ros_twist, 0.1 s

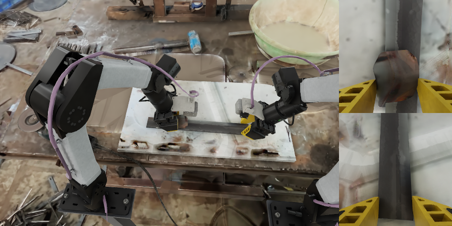R 261 -139 32, 1 62 -79, 100 -1 1, 38. L 271 88 37, 2 -33 -95, -100 -1 -2, 47. Camera -163 18 703, 57 11 -82, 10 -99 -7

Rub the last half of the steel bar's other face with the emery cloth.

right_twist: {linear: {x: 0.000, y: 0.000, z: 0.000}, angular: {x: 0.00, y: 0.00, z: 0.00}}
right_gripper: {position: 0.000}
left_twist: {linear: {x: 0.009, y: 0.096, z: 0.004}, angular: {x: -0.03, y: -0.02, z: -0.03}}
left_gripper: {position: 0.003}
